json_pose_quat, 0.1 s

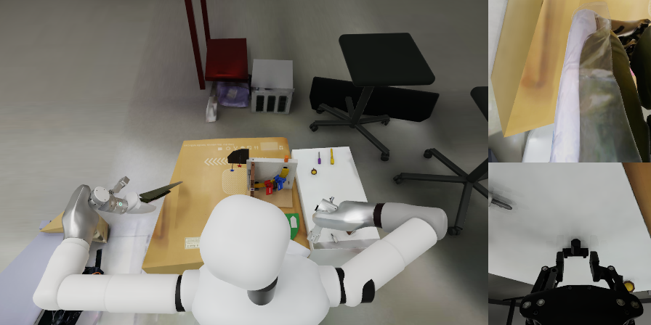R 385 -327 36, 35 -23 -91, 55 83 0, 32. L 384 417 113, 19 -48 -86, 19 -84 51, 70. Camera -160 33 1250, 56 -1 -83, -4 -100 -1
{"right": {"position": [0.385, -0.327, 0.036], "rotation": [0.208, 0.281, 0.935, -0.061], "gripper": 0.032}, "left": {"position": [0.384, 0.417, 0.113], "rotation": [0.259, 0.956, 0.120, 0.068], "gripper": 0.070}}

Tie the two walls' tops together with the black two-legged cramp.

{"right": {"position": [0.386, -0.329, 0.027], "rotation": [0.206, 0.279, 0.936, -0.063]}, "left": {"position": [0.384, 0.418, 0.113], "rotation": [0.259, 0.956, 0.121, 0.068]}}
